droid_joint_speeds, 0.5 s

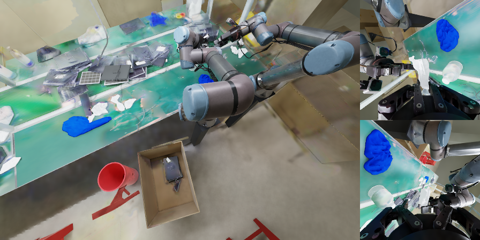R joints 81 -115 139 -118 -22 -22, 338 65 1089, 17 91 -37, -39 41 83, 87. L joints 71 -112 136 -152 -127 -21, 380 109 1089, 28 -74 -61, 31 68 -67, 23. Camera -263 629 1728, 34 -17 -93, -46 -89 0

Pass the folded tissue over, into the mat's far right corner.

[0.03, 0.03, 0.01, -0.12, 0.00, 0.09, 0.00, -0.21, -0.02, -0.01, -0.08, 0.14, -0.19, 1.00]
